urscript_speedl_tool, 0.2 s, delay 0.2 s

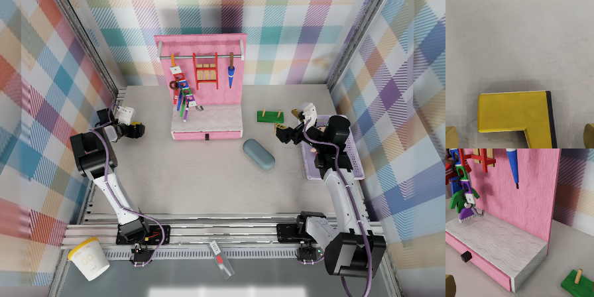R 213 652 488, -64 18 75, 76 0 65, 81. L -430 923 652, 18 70 69, 97 1 -25, 74. Camera 954, 0 87 50, 100 1 0

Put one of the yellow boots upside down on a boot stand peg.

speedl(in_tool([0.000, 0.000, 0.000, 0.00, 0.00, 0.00]), a=5) # right
rq_move(30) # right
speedl(in_tool([0.000, 0.001, 0.030, -0.02, -0.01, 0.00]), a=5) # left
rq_move(51) # left
